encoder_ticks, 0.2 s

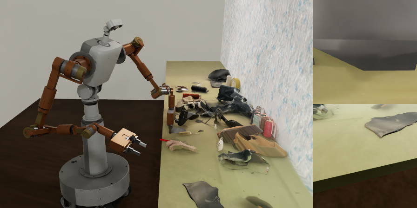R joints 94 -88 -66 -117 24 30 -8, 433 -447 131, 95 3 -33, 3 -100 0, 84. L joints 19 93 -40 -75 -37 102 -82, 435 88 12, 0 0 -100, 20 -98 0, 81. Camera 967 -1676 873, -32 88 -34, 94 34 0
3117,1051,1294,712,2324,2386,1958,84,2266,3110,1598,1190,1622,3210,1117,81

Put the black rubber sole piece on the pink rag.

3117,1051,1294,712,2324,2386,1958,84,2264,3109,1596,1195,1623,3207,1117,81
